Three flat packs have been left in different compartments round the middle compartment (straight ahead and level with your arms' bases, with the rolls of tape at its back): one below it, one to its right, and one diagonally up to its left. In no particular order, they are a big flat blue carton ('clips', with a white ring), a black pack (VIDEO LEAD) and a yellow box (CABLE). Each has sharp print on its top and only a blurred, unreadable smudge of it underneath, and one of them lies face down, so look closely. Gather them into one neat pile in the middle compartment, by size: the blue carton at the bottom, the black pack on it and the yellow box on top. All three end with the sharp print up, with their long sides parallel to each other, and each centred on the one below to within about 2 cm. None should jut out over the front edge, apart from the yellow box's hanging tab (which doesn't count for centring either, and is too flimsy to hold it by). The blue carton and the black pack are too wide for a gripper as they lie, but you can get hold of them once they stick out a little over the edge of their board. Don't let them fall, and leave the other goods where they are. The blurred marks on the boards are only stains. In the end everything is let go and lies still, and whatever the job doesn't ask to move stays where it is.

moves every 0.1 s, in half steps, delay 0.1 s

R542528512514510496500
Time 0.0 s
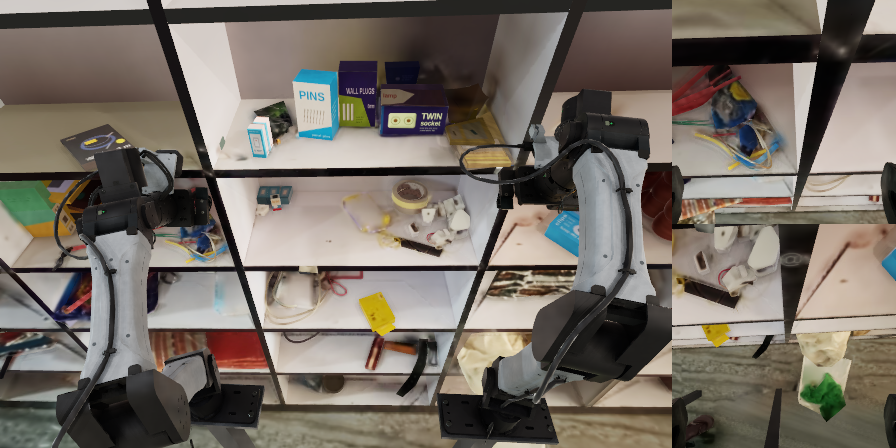C546 R587625387507586550599498489098 L425630394505560580600496496098

R583558524527520493500
R621582534543528489500
R634572553557526481500
R641556572570524475500
R648546583575522470500
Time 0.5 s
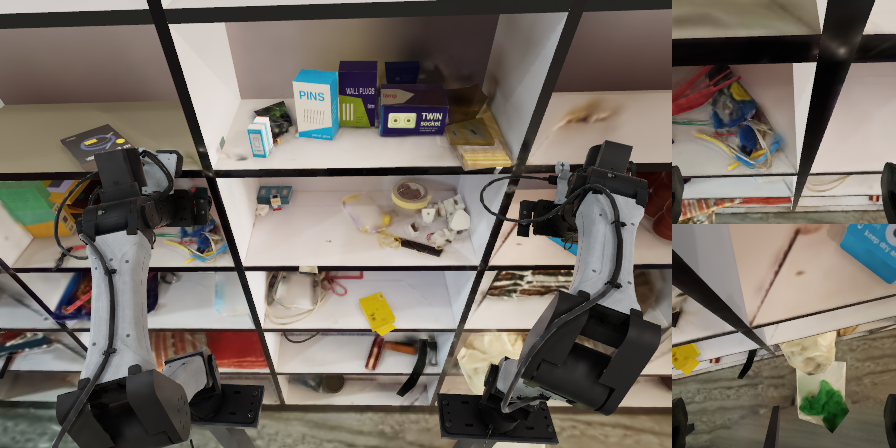C546 R606645386519581555595499470098 L425630394505560580600496496098

R652540588576524467500
R656532589578524465500
R652526588576524465500
R648516583574524466500
R602476566560516470500
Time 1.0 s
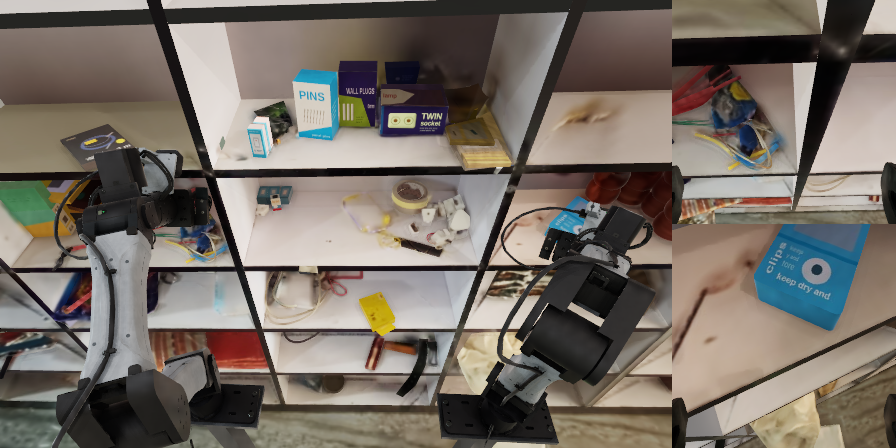C546 R633669393540559570587501451098 L425630394505560580600496496098

R560442548547508473500
R527420532535500476500
R514438521524498483500
R506460513516498492500
R502470508513498494500
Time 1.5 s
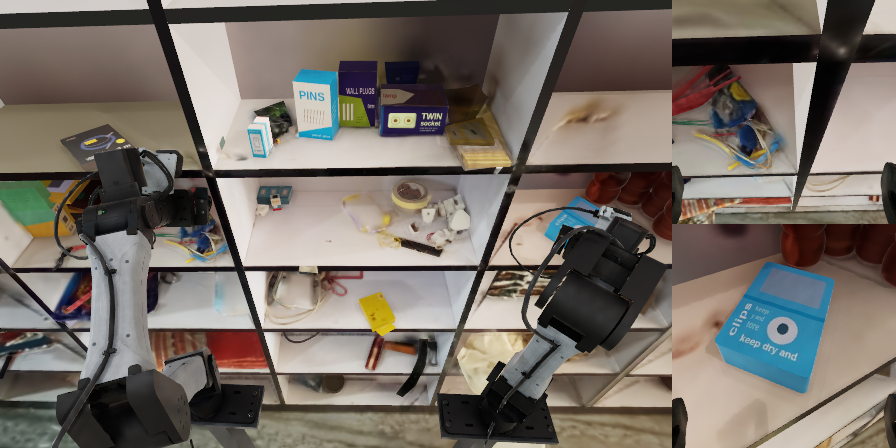C546 R643667399549540577584501446098 L425630394505560580600496496098

R501478504507500496500
R500488500
R499494498
hold
hold
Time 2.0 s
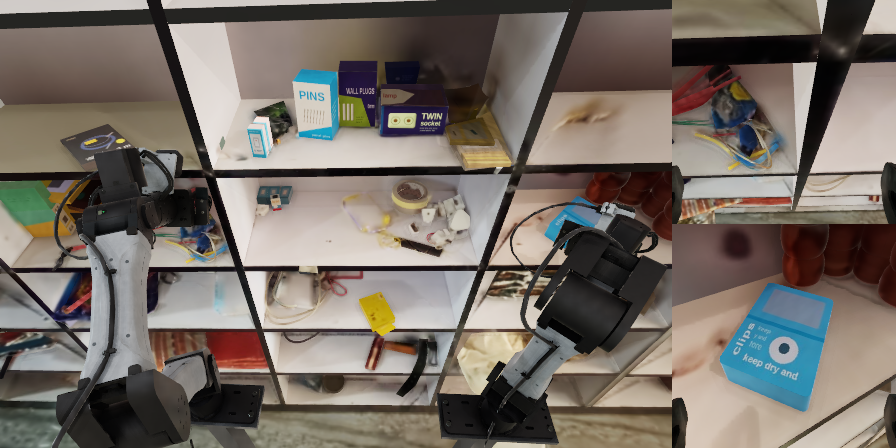C546 R643663400550535579584502446098 L425630394505560580600496496098

R499504498
R499504498
hold
R499504498
R499504498
R499504498
R499504498
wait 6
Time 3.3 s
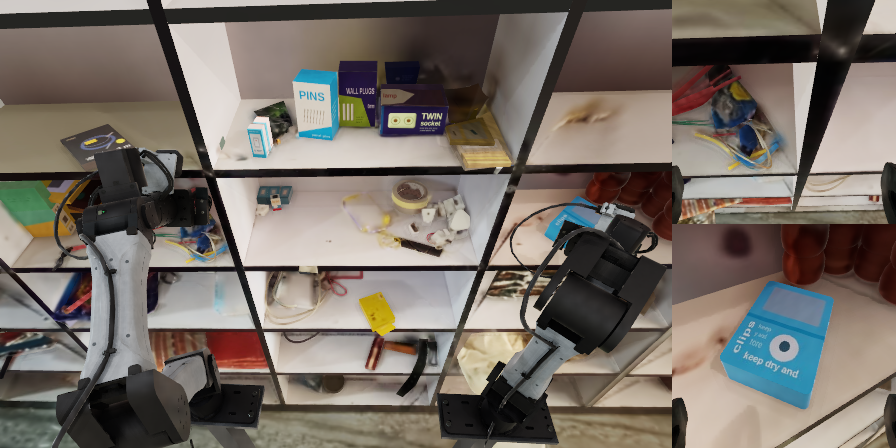C546 R643664400550536579584502446098 L425630394505560580600496496098

R521522546494508493500
R541542593486516487500
R563562636483524482500
R575560652481528474500
R585528649478536473500
R588502646474538474500
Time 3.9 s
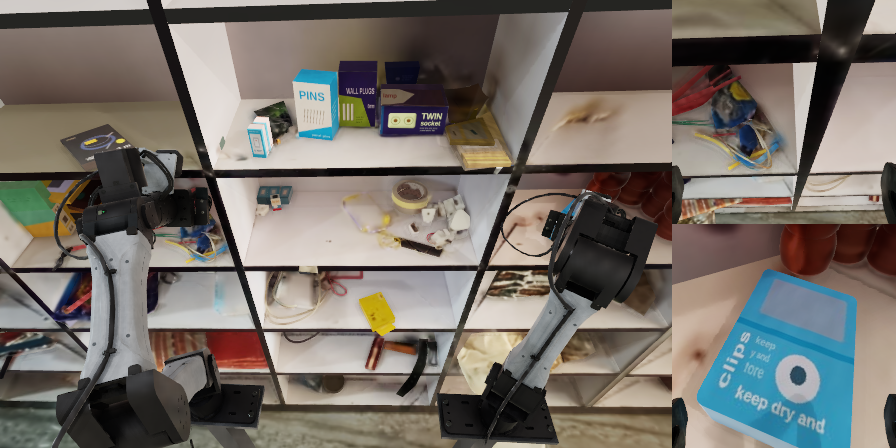C546 R649676421557542570580490440098 L425630394505560580600496496098

R573500619478530481500
R556526587480522489500
R532558533479516499500
R516564506480510503500
R505546497486506502500
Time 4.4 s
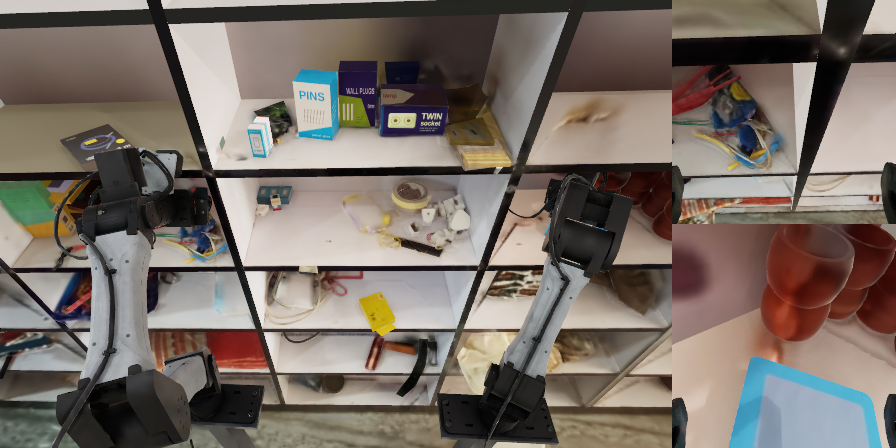C546 R660674443571540558569478431098 L425630394505560580600496496098

R503522503494502500500
R503516505
R502516508
R502514508
R500512506
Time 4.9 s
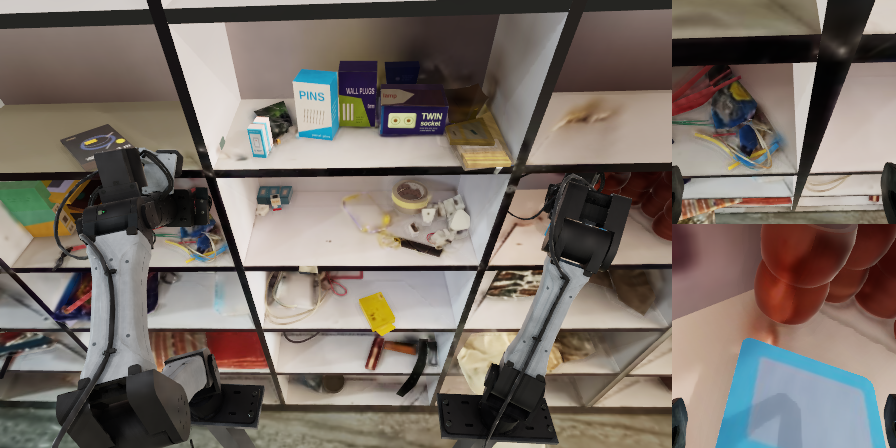C546 R661677442572542556568476431098 L425630394505560580600496496098

R499506504
hold
R499496502
hold
hold
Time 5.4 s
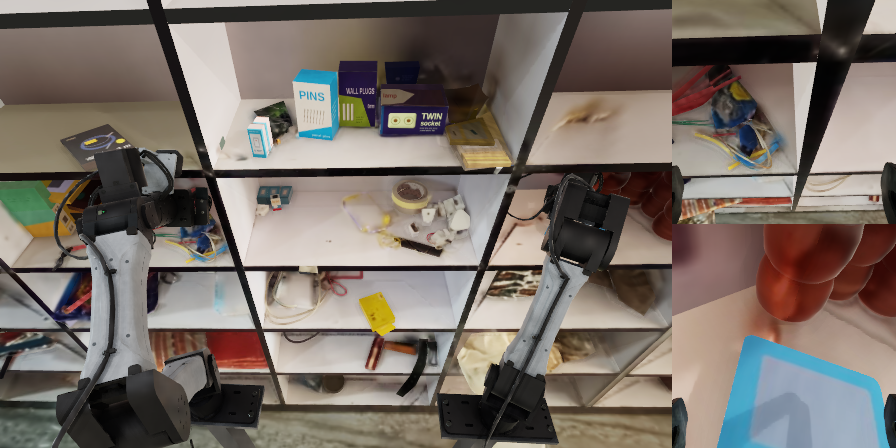C546 R661679443572543555568475431098 L425630394505560580600496496098

hold
R500516500499500502500
R499534498495500505500
R501548496494500508500
R502554493494500508500
R510538485496498507500
R521520476
R528506466501492504500
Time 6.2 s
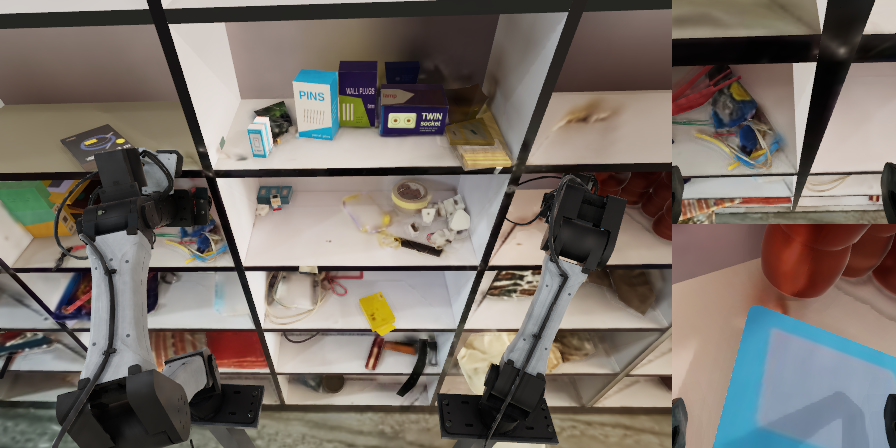C546 R661686443570547554569474432098 L425630394505560580600496496098

R535506453501488502500
R538502447501484502500
R537486451504482499500
R533486452502480501500
R528486457502482501500
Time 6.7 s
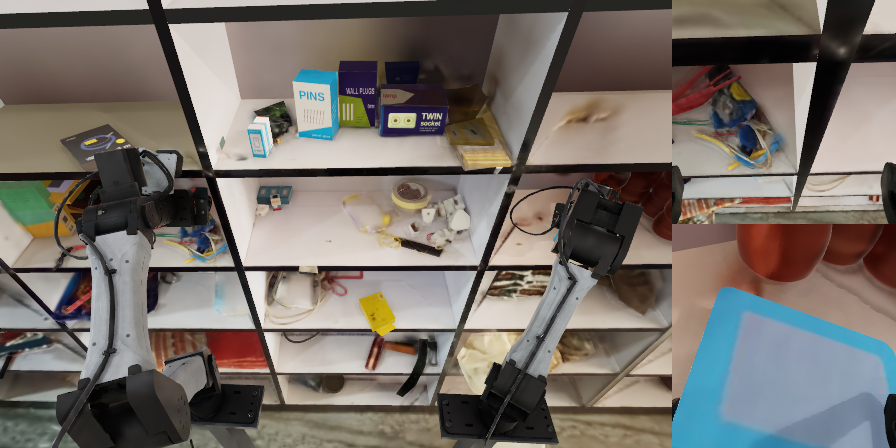C546 R668688436566548558574474437098 L425630394505560580600496496098

R521486463502484501500
R509488473502488501500
R504488476502488501500
R506488476501490502500
R509488473501490504500
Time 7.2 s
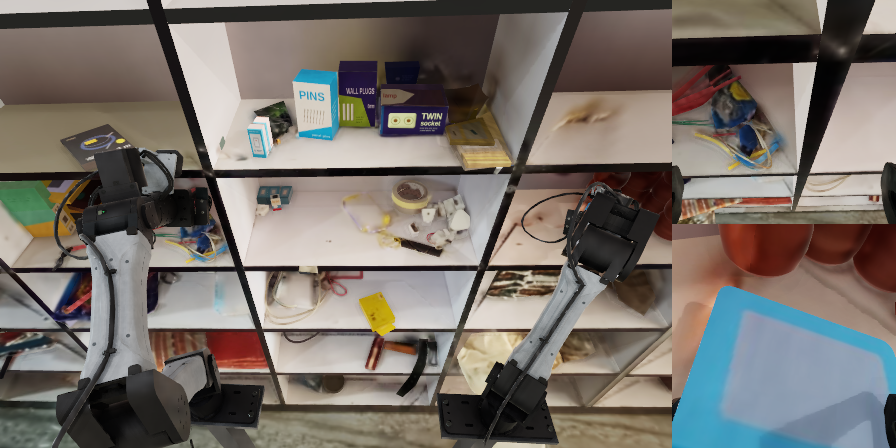C546 R672688432562547563578475443098 L425630394505560580600496496098

R513488472501492504500
R513488470501492502500
R511488470501494502500
R506488476
R503488479
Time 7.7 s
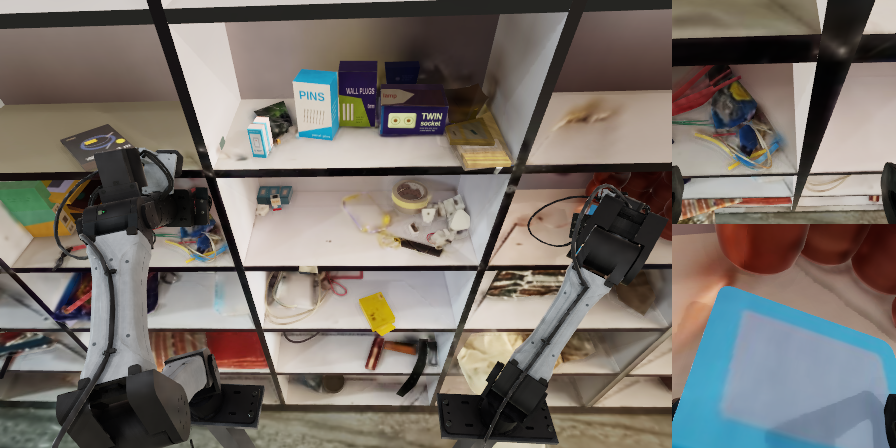C546 R674688430559547566581475446098 L425630394505560580600496496098

R501488479
R501488481
R501488481
R502488485
R502488491
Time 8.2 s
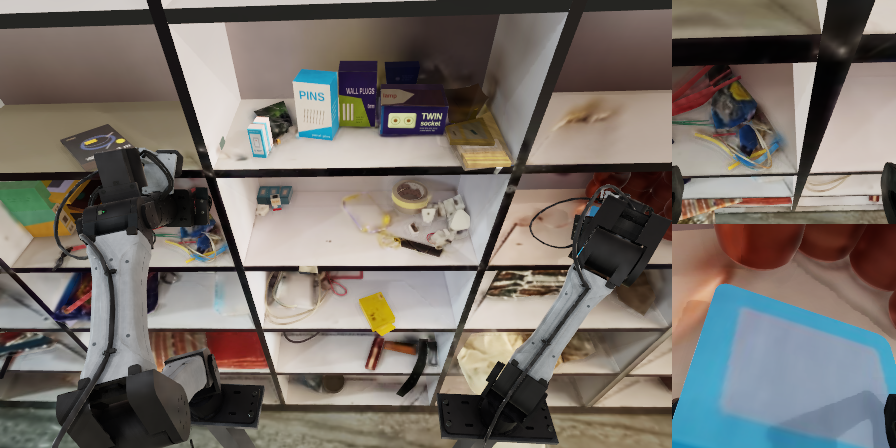C546 R674688428558548566581476447098 L425630394505560580600496496098

R499490498
R499490502
R499492504
R499494504
R499496504
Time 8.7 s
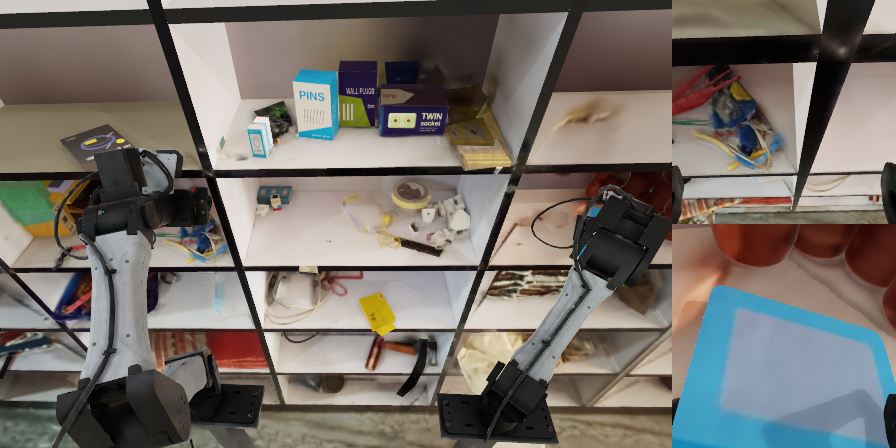C546 R674687427558548566581476447098 L425630394505560580600496496098

R501496502
R501496502
R499496504
R501496502
R501496502
R501496502
R499496502
R501496502
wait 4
R482478488
R466454474503500497500
R455432462505498495500
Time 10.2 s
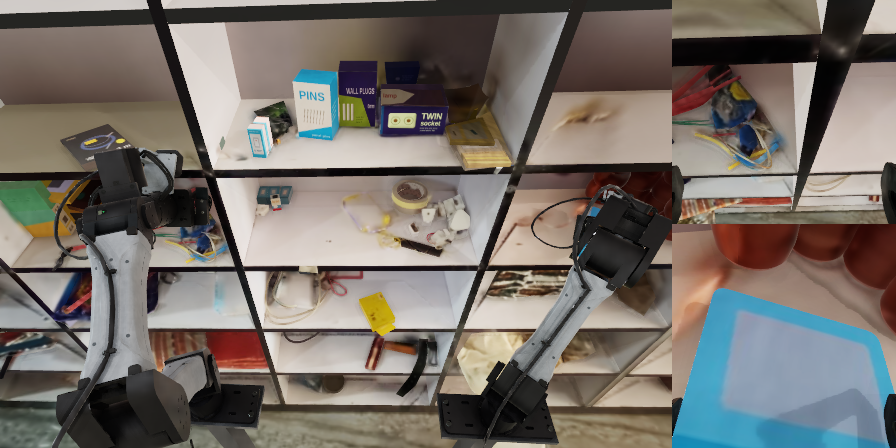C546 R673686425558548566581476447098 L425630394505560580600496496098

R456418458506498492500
R474442447502484470493
R488474433497470451493
R501502425491458436489
R516504419491454428493
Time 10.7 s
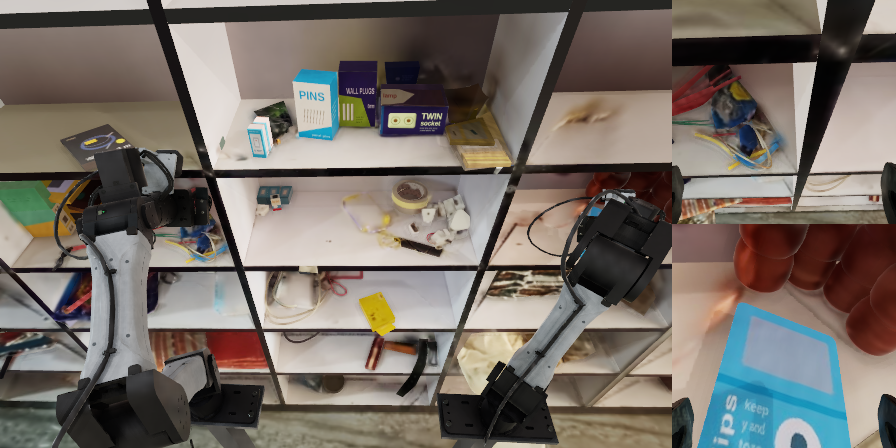C546 R665673414558538572581466453090 L425630394505560580600496496098

R514482428495448419489
R504466439497442412493
R497468441497440410489
R492478440493440413493
R489502443492440415491
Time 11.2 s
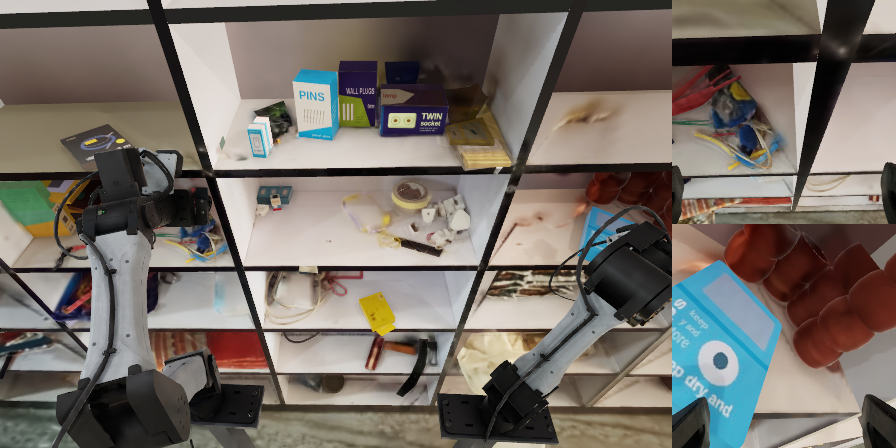C546 R668671395549515586565429475074 L425630394505560580600496496098

R484528446489440420494
R479572475487442427495
R475600500488444431500
R481620522490448432500
R480628526493452434500
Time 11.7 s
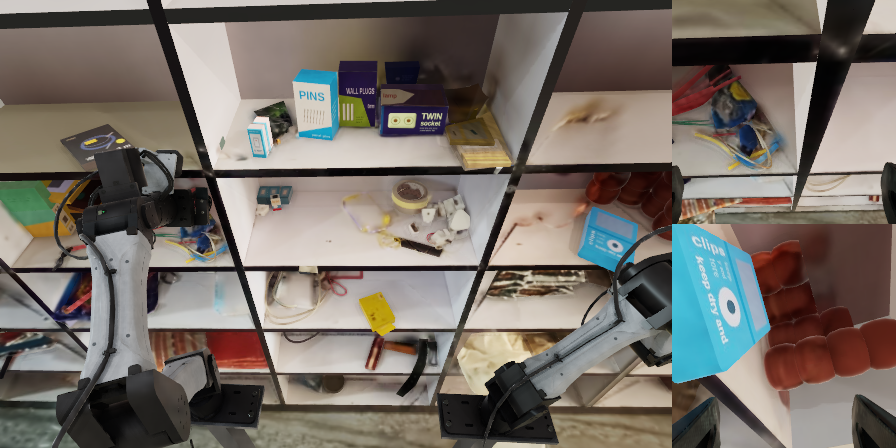C546 R668679385525502597529405495066 L425630394505560580600496496098

R484590517495466452500
R484552508497478472500
R486524504498488486500
R492522502499494496500
R496524501
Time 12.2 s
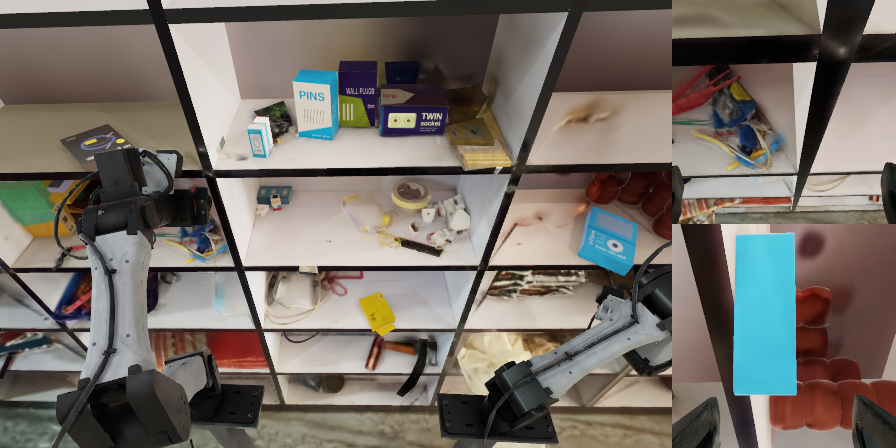C546 R665690388508499600504400499066 L425630394505560580600496496098

R498528501498498507500
R498530501496498509500
R498528501496500509500
R498520501498500509500
R500512500
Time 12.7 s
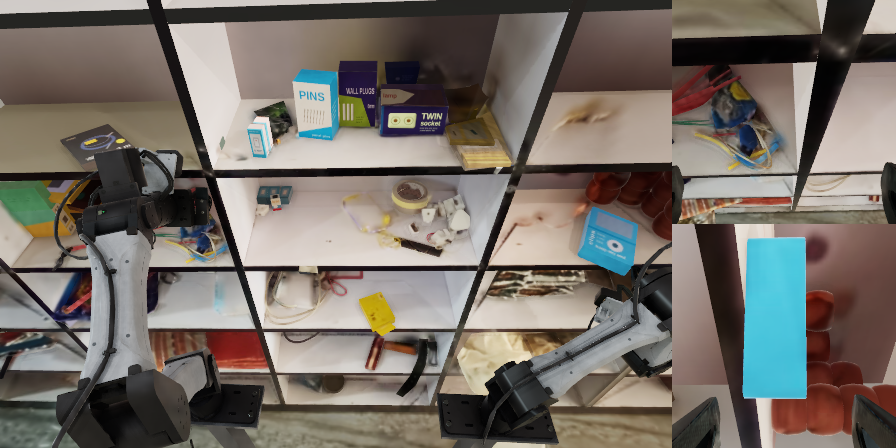C546 R665692388506500600503400500066 L425630394505560580600496496098

R500506500
hold
hold
hold
R505498519
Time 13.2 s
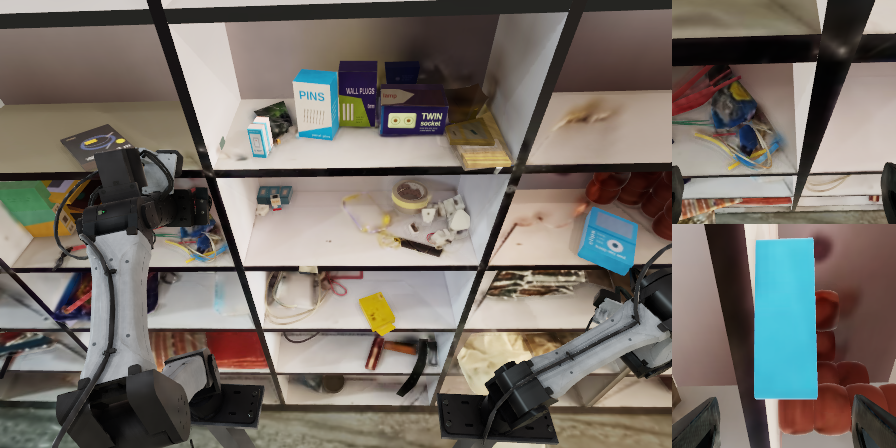C546 R665694388506500600505400500066 L425630394505560580600496496098

R508498537
R509500535
R506506540
R507508535
R509508535
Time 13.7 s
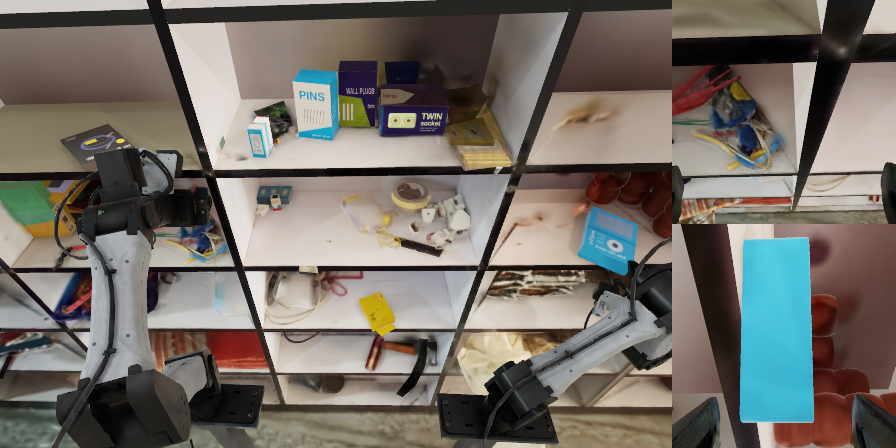C546 R666693393505500600505400499066 L425630394505560580600496496098

R507504527
R506506523
R508506521
R508506521
R506506523
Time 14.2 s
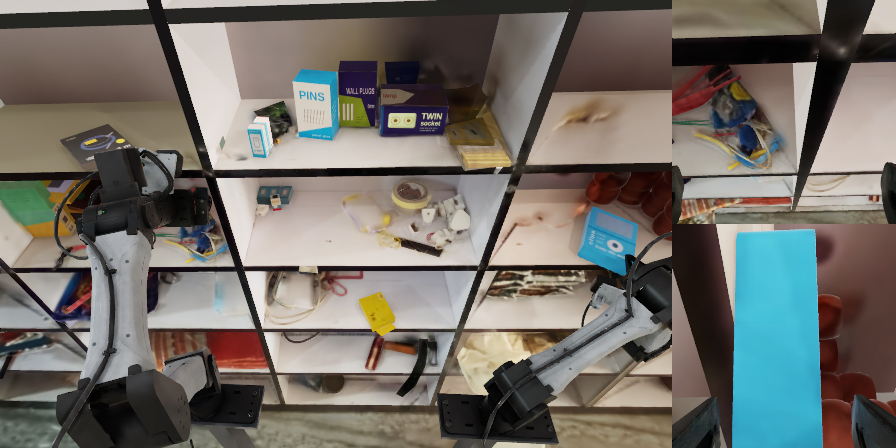C546 R667693398505500600505400500066 L425630394505560580600496496098

R505506517
R503504512498504501487
R502502508498504501487
R502500506500504500466
R502496506499502498473
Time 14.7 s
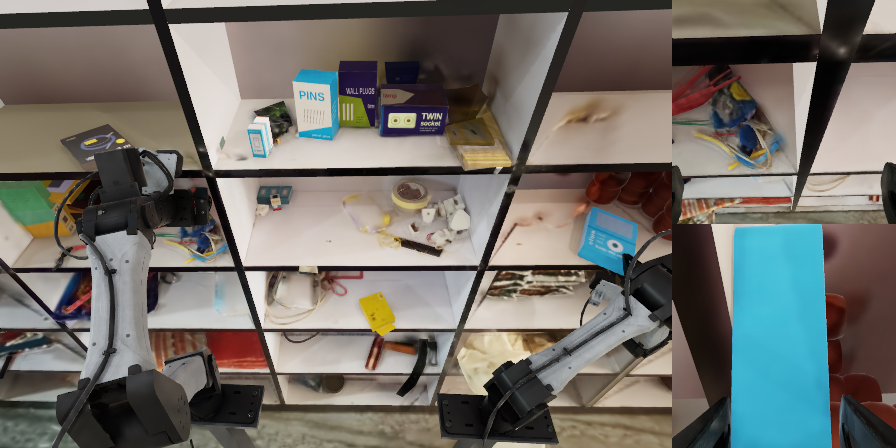C546 R667694400506501600506400500048 L425630394505560580600496496098

R502492506499502498460
R501488504501502496463
R501490504501502496463
R501490504501502496463
R502490506
R501488504
R501488504
R499488504
R499490504
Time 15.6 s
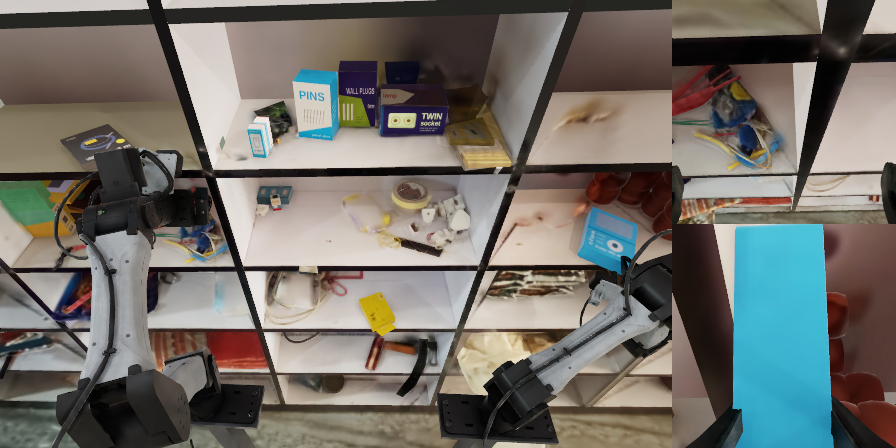C546 R668694400506501600507400500038 L425630394505560580600496496098

R499490504
R501490502
R500490500
R500490500
R500492500
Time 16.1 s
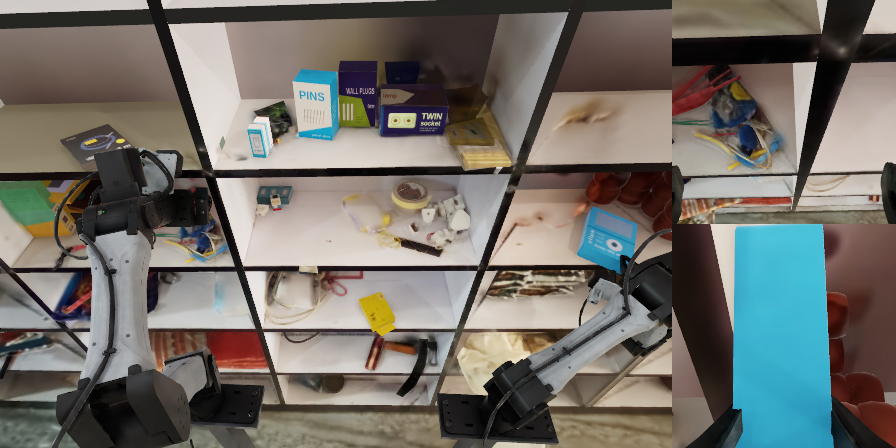C546 R667694401507501600507400501038 L425630394505560580600496496098

R502492499
R502492499
R502492499
R502492499
R502492499
R502492499
R502492499
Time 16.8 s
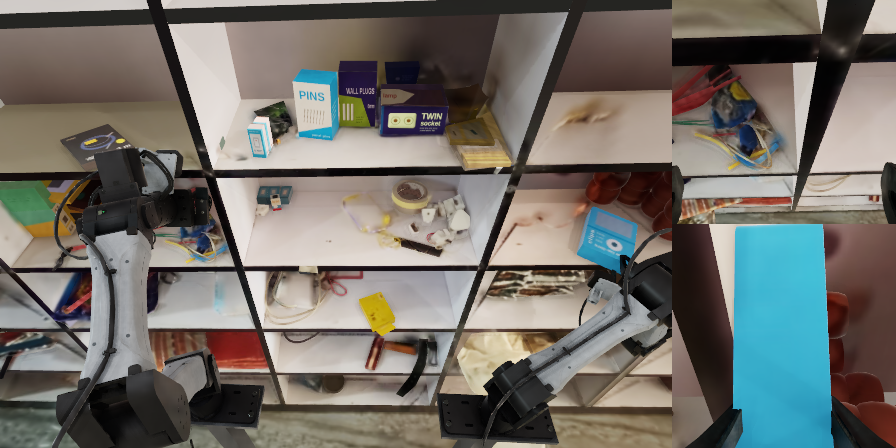C546 R667693401507501600506400501038 L425630394505560580600496496098

R502494499
R502494499
R502494499
R502494499
R502496499
R502496499
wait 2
R499474496
R499450490
R467434478492500502490
R437434467483500507490
R403448453474504511490
